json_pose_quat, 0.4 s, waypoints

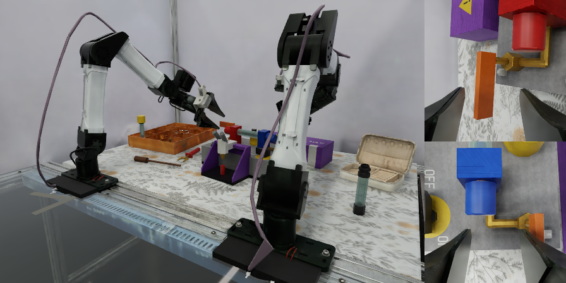R 397 -166 136, 13 80 -58, 99 -14 3, 46. L 431 99 147, 40 -82 -40, -65 4 -76, 53. Camera -482 -471 350, 81 53 -26, 55 -84 -1
{"right": {"position": [0.397, -0.166, 0.136], "rotation": [0.290, -0.669, -0.587, -0.353], "gripper": 0.046}, "left": {"position": [0.431, 0.099, 0.147], "rotation": [0.040, 0.423, -0.721, 0.547], "gripper": 0.053}}

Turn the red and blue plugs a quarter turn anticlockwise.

{"right": {"position": [0.388, -0.162, 0.138], "rotation": [0.301, -0.670, -0.584, -0.344]}, "left": {"position": [0.409, 0.081, 0.132], "rotation": [0.089, 0.410, -0.732, 0.536], "gripper": 0.055}}
